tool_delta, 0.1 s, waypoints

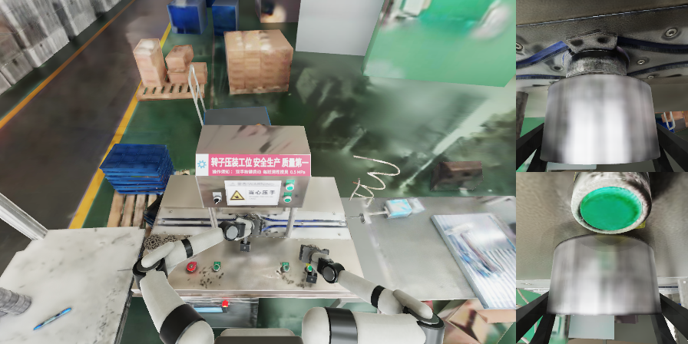R 273 1032 474, 15 76 64, -98 2 20, 75. L -17 976 584, 9 77 63, -99 -1 15, 75. Camera 1074, 2 73 68, 100 -2 0

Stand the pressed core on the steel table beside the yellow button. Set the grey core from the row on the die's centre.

R482503497499495501459 L479496492500495500459
